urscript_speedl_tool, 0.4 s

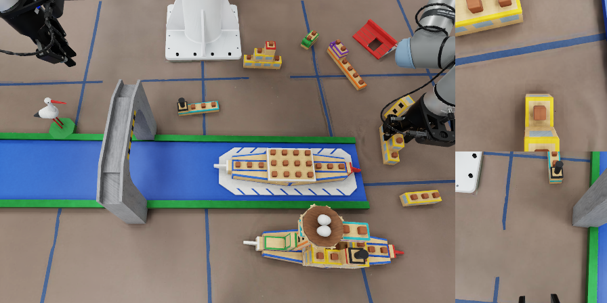R -376 594 535, 26 96 4, 16 0 -99, 29. L 530 737 399, 0 100 -1, -99 0 12, 58. Camera 791, 4 91 42, 100 -5 0

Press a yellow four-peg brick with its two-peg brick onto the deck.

speedl(in_tool([0.000, 0.000, 0.000, 0.00, 0.00, 0.00]), a=5) # right
rq_move(168) # right
speedl(in_tool([-0.001, 0.000, 0.000, 0.00, -0.01, 0.00]), a=5) # left
rq_move(203) # left
